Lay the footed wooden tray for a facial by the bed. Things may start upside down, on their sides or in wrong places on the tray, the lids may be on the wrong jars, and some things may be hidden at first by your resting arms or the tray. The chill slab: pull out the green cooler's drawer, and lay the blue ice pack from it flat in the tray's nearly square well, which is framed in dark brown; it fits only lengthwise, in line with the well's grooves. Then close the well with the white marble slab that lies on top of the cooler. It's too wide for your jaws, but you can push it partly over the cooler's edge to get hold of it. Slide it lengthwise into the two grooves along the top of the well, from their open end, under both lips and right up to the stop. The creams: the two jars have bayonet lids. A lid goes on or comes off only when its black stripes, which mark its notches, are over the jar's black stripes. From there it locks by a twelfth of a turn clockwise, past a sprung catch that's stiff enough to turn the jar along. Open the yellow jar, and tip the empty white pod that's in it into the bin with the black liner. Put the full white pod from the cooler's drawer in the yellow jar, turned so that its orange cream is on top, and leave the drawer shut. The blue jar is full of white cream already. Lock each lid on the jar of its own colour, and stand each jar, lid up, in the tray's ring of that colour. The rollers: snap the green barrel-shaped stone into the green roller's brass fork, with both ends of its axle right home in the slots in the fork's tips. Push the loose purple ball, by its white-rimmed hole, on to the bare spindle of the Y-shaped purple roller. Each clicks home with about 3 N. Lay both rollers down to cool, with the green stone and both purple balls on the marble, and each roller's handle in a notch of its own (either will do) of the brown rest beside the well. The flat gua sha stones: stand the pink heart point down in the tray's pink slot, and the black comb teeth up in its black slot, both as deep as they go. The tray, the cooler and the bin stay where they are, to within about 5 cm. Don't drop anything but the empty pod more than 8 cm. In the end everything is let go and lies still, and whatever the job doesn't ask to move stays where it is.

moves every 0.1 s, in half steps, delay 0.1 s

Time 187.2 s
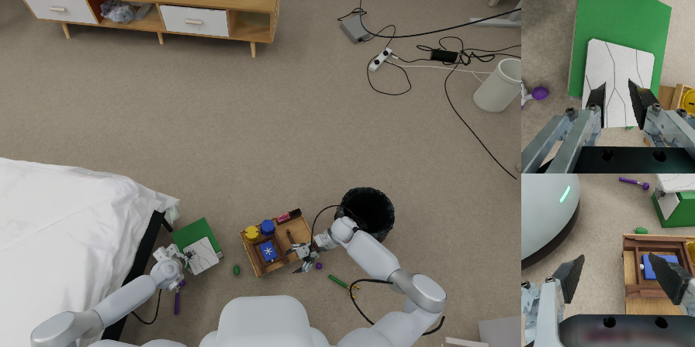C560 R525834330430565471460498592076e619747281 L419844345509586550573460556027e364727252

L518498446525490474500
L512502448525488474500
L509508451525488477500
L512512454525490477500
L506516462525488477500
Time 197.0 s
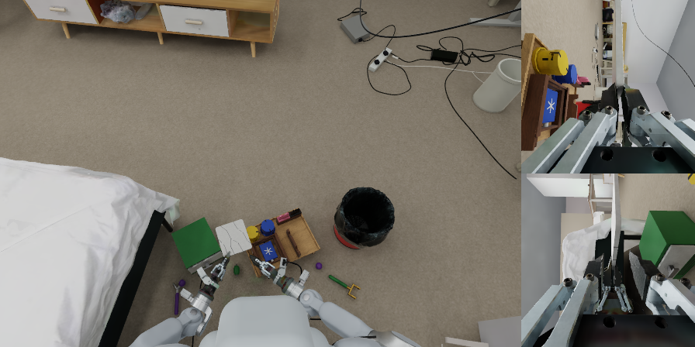C560 R485821338420500560500600500031e606776244 L465822343546500589500400500007e379761233

R469502525
R476504519
R481504512
R484502512
R484502509
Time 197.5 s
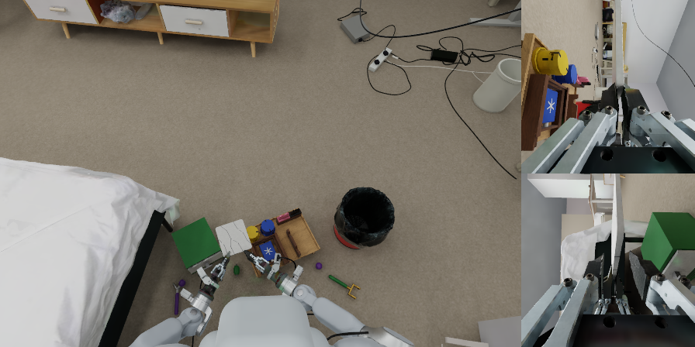C560 R479822343421500561500600501031e601779247 L465822343546500589500400500007e379761233

R485502508
R485502508
R485502508
R487502506
R491502502
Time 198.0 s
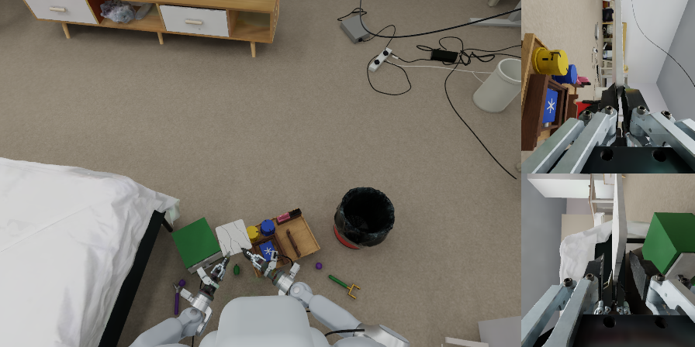C560 R477821345421499561500600501031e599781249 L465822343546500589500400500007e379761233

R497502500
hold
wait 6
R499502501499500501469
R499502501499500501469
R499500501500500500480
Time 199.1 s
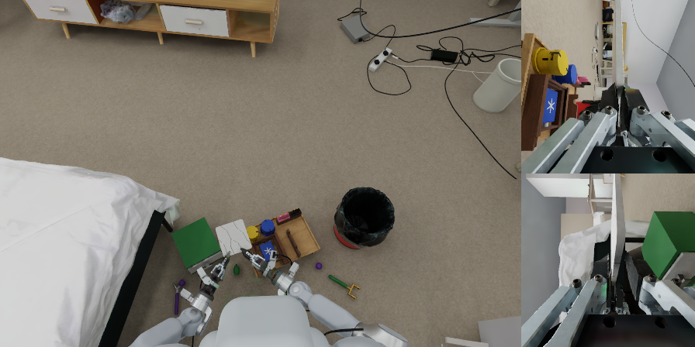C560 R476822346420500560500600500021e598781250 L465822343546500589500400500007e379761233

R499500501500500500494
R499500501500500500494
R500500500500500500494
L500500500500500500540
L500500500500500500540
L500502500499500501540
R499496501 L500504497497500500522
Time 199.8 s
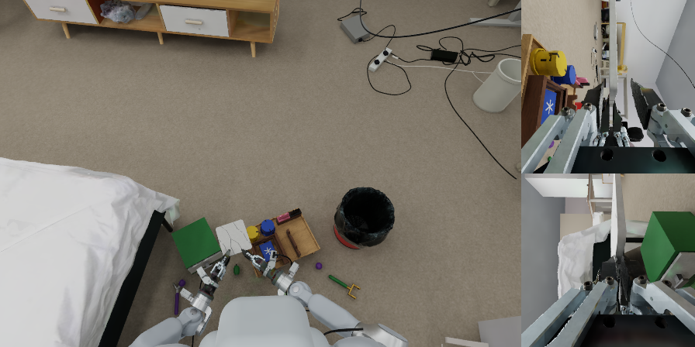C560 R476823346420500560500600500007e598781250 L465821343546499589500400499040e379761233

R499496501 L500504497499500501510
L499504499
L499504499
hold
hold
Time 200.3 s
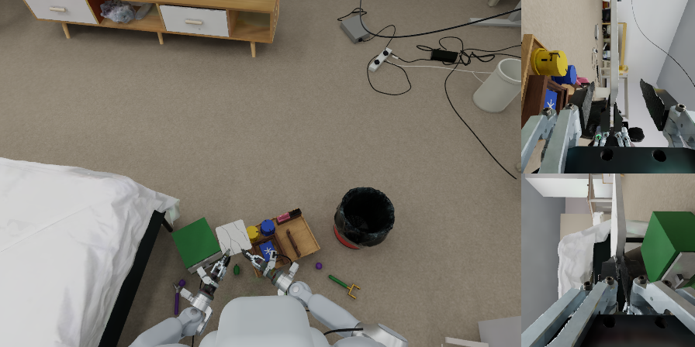C560 R475822346420500560500600500007e598781250 L465821343546500589500400500055e379760232

L486502472
L474500448
L469508431496502504500
L474508429494504508500
L480506445494504508500
R521488484 L500510467491510517500
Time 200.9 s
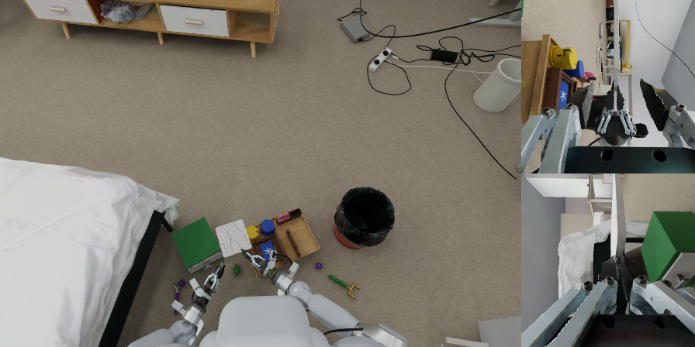C560 R475822346420500560500600500007e599781249 L459822330547504588505400502055e374753229

R542476469 L515514484486516526500
R558480460497500500494 L515508492489514526500
R561488458 L516500496492512521500e486470505
R560490456499498499494 L516504494491512519500
R538498471 L507500499494506511500
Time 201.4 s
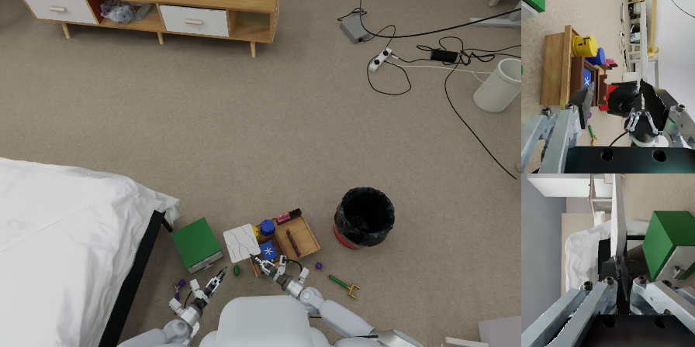C560 R486818338420500560500600500007e608774244 L461827325554524581526404511055e369743230

R538506473 L507500499495506510500
R550512466499498501494 L512508495492510515500
R564524455 L512506495491512519500
R542518472 L510498499495506513500
R539524475497500497494 L510498499497506511500
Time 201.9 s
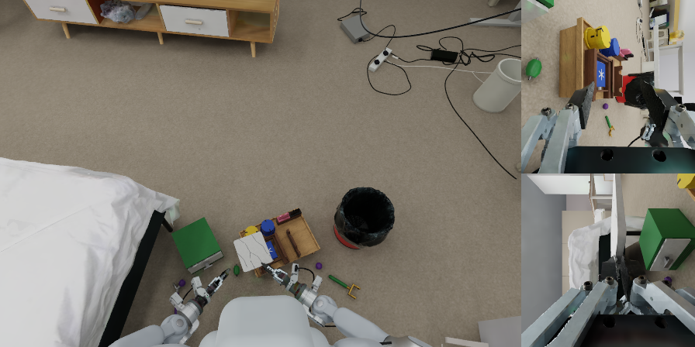C560 R498819330419500558500600499007e616767240 L463829324555537575540410515055e366738232

R550528468 L510508493492510515500
R563542459497498497494 L512506495491512519500
R540532472 L510500499495506513500
R537536475 L513498499495506510500
R543542467499498499494 L510508493491510517500
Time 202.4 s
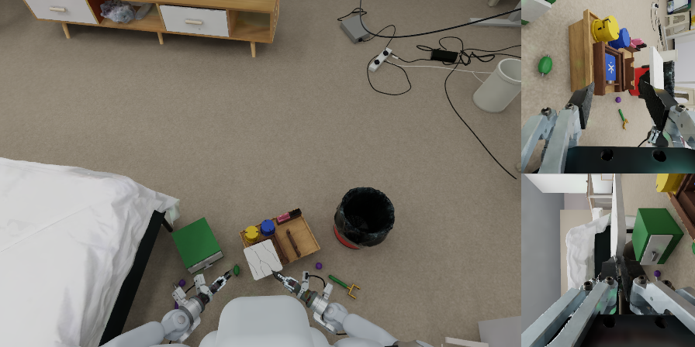C560 R508824323418500558500600499007e620763237 L465831322554549568553417518055e365736234

R553558457494498497494 L511504498491512519500
R537542472 L508498500497508511500
R534542475 L510498499497506511500
R538548471 L509510495491508517500
R547564463497498497494 L516504496492512518500
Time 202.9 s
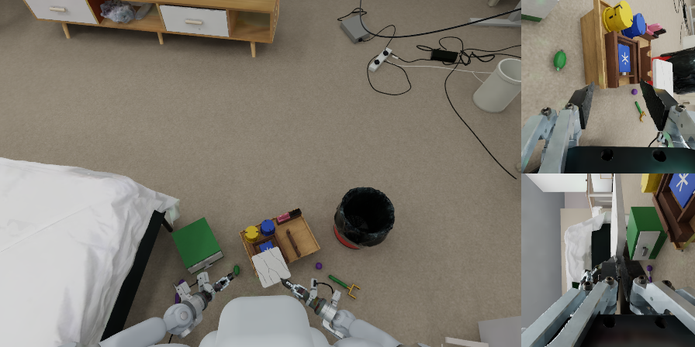C560 R517833317418501557500600498007e620762236 L466834321551562560566427520055e365735236

R531546475 L513498502497508511500
R529548482e486514488 L513500499495508510500
R528552477e481522488 L512508495492508515500
R535560476 L513502499494508514500
R532552482 L514498498494508511500
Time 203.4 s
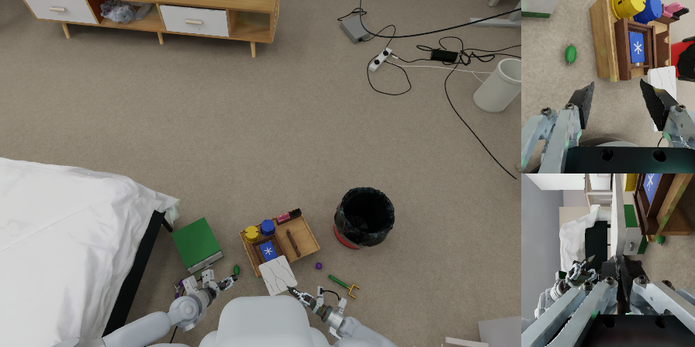C560 R525844311417501556500600498007e617766234 L468836319546573551577439519055e366738239

R519544488497498497494 L510502499495508513500
R509536495 L513502499495508513500e511526506
R506530497 L510502499495506510500e510524505
R506526495 L510500502497504506500
R506524495 L507502499497504506500
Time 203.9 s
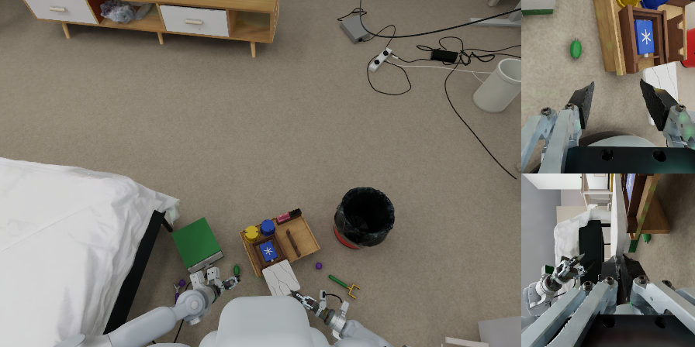C560 R528853309417502555501600497007e613770235 L470837318541580544584448517055e368743241

R506522497 L507500502497504506500
R503518497 L506500500497504506500
R503510497 L509502498495506510500
R503506497 L512506495492508515500
R503504497 L514502501495506510500
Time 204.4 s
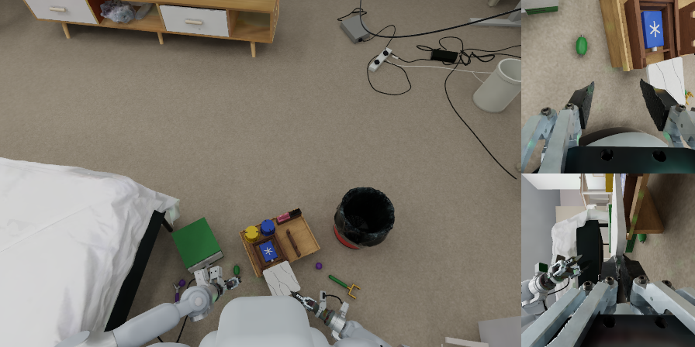C560 R528856309417502555501600497007e611772236 L470839317535585539589457515055e370746244

R503504497 L508498503
R502502496
R502502496
R501502499
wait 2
R501512501
R501522504
R497522511
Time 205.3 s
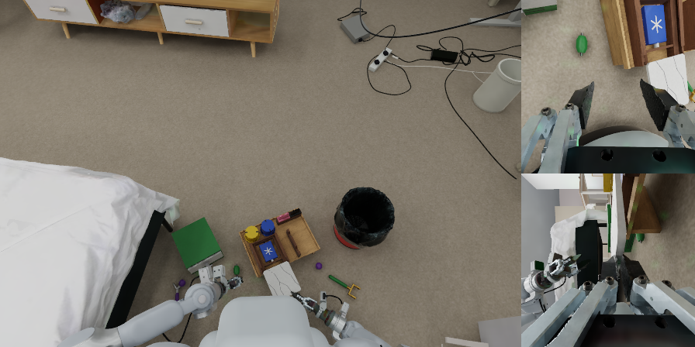C560 R529858308417503555501600497007e610773236 L472839317533587537590459514055e371749246

R495516518
R493508522
R492506524
R489504526
R489504526
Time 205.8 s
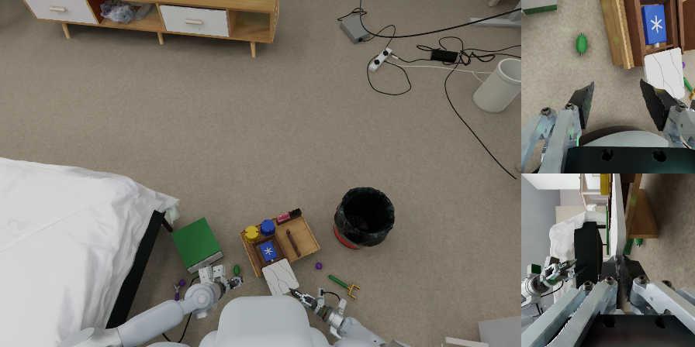C560 R527860313417502555501600497007e607776239 L472839317533587537590459514055e371749246

R490504522503500500494
R493504520
R494504517
R495502515
R492502515
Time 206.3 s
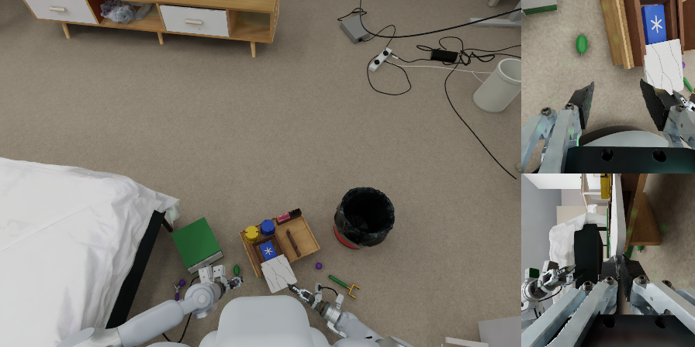C560 R525860317417501555501600499007e604778242 L472839317533587537590459514055e371749246

R494502517
R495502513
R498502507
R500504503
hold
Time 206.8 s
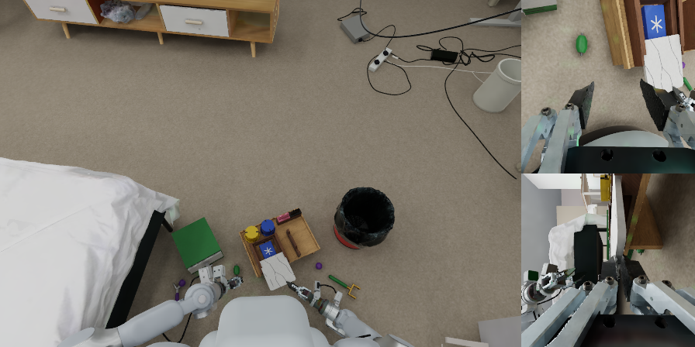C560 R524860320417501555501600499007e603778243 L472839317533587537590459514055e371749246

hold
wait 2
R492502521503500500494
R481504542
R475502558
R478500556
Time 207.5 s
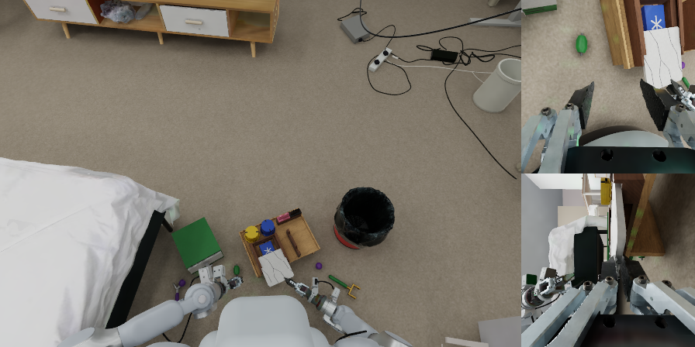C560 R522860324417500555500600500007e601780245 L472839317533587537590459514055e371749246

R484500539
R487500531
R489500529
R487500531
R490502525
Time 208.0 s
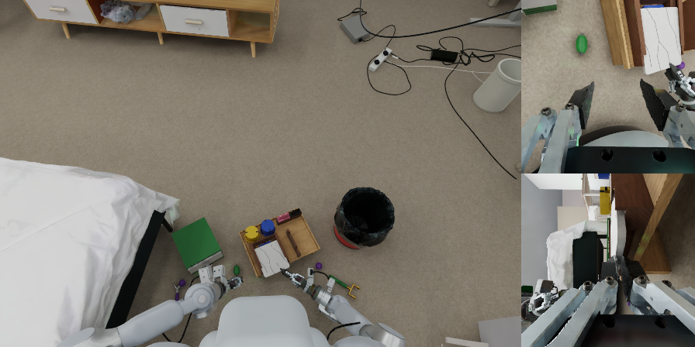C560 R517860335417500555500600500007e596782252 L472839317533587537590459514055e371749246

R492502518
R494500514
R495500513
R494500514
R494500514
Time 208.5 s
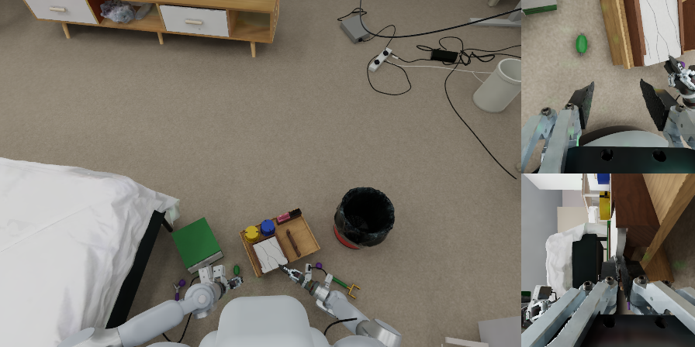C560 R516860339417500555500600500007e594783254 L472839317533587537590459514055e371749246

R494500511
R497500506
R497500506
R497500506
R497500506
R497500506
R498500504
R498500504
R498500504
R498500504
R498500504
R498500504
R498500504
R498500504
R499500501500500500516
R500500497500500500516
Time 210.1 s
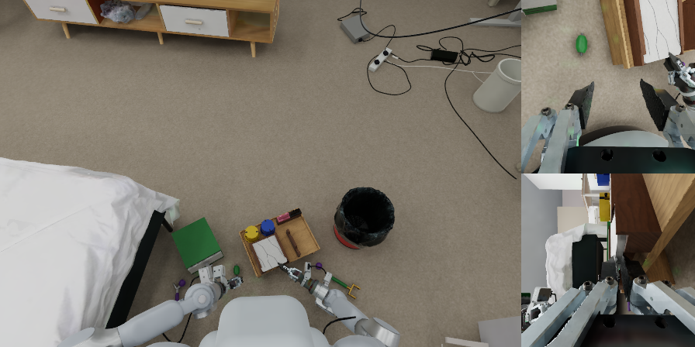C560 R515861340416500555500600500007e594783255 L472839317533587537590459514055e371749246

R506500483500502500513
R513500469
R521490454
R523476452
R533466459503492492500 L498510504
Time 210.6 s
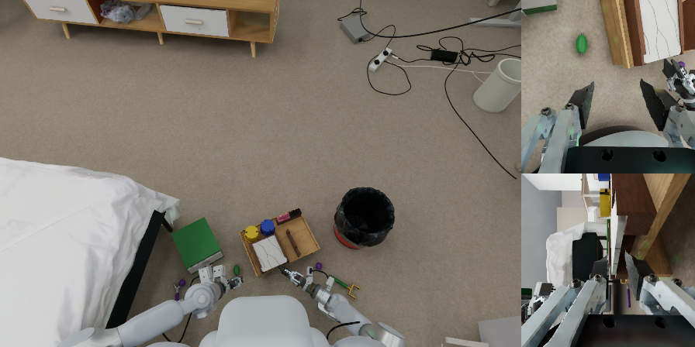C560 R518860335417501556501600499021e598781251 L472839317533587537590459514055e371749246

R538462468505484482500 L495520510499502501500
R550476484510480475500 L491528514
R546496485510478472500 L491528517498500504500
R549510491510478469500 L489532515498502507500
R551508494510478469500 L489534518500502506500
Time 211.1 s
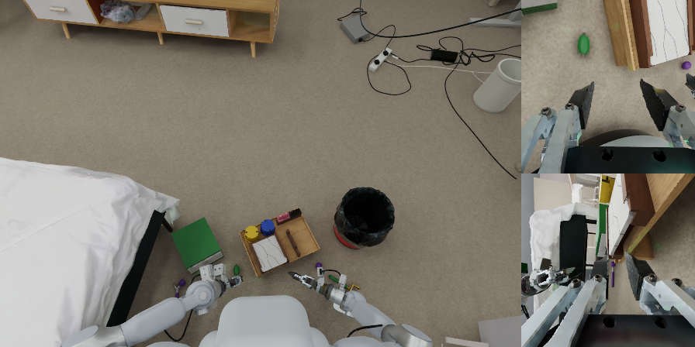C560 R529857328411516543520598506021e613769250 L471844319533588535591461513055e373751247

R551508494510478469500 L485540522500502506500
R550508492510478469500 L485544522497502506500
R550508492508478471500 L485544522497502506500
R550508492507476469500 L485544522498502507500
R550508495507476469500 L485544522498502507500
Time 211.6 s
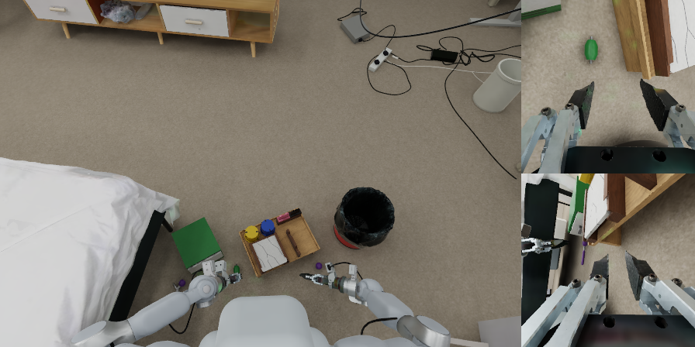C560 R541860326411536529542589519021e621760254 L469852323530589533593464512055e376756250

R550506495508478471500 L485544522497502506500
R550510492508478471500 L483544523498502507500e521526508
R549510491508478471500 L483546523498502507500e524526508
R548508494508478471500 L486542521497500506500
R549508491508476471500 L482540519497500506500
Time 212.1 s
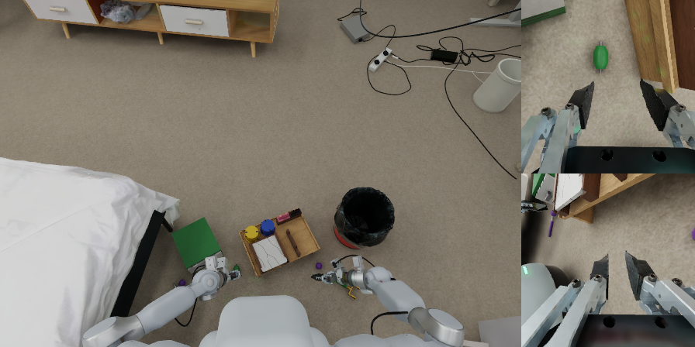C560 R556864325422561514562570536021e627749257 L467864329526592530595469510055e381762254

R549508491508476471500 L488532519500502506500
R549508491507478469500 L487530515500502506500
R547508492507478469500 L491528514498502504500
R547508492508476471500 L489530515498502504500
R547508492508478471500 L491518511
